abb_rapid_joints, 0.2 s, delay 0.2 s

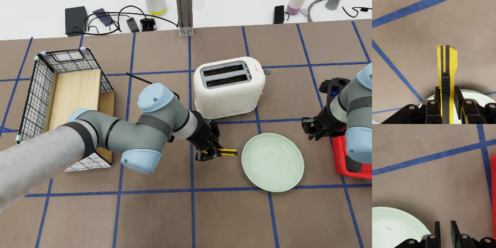R joints 71 -89 126 -129 -90 -6, 450 -383 89, 0 0 -100, -22 -98 0, 17. L joints -114 -110 -113 -45 58 -95, 415 -85 85, -16 -48 -87, 95 -31 0, 20. Camera 173 -23 799, 43 4 -90, -2 -100 -6
T_ROB_R: MoveAbsJ [71.0,-88.8,126.0,-129.5,-90.1,-6.4], vmax, fine, tool0;
T_ROB_R: g_MoveTo 16.8;
T_ROB_L: MoveAbsJ [-113.9,-109.7,-112.8,-44.9,58.4,-94.9], vmax, fine, tool0;
T_ROB_L: g_MoveTo 20.3;

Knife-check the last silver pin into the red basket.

T_ROB_R: MoveAbsJ [86.1,-85.7,132.0,-138.4,-90.7,8.7], vmax, fine, tool0;
T_ROB_R: g_MoveTo 16.9;
T_ROB_L: g_MoveTo 0.0;
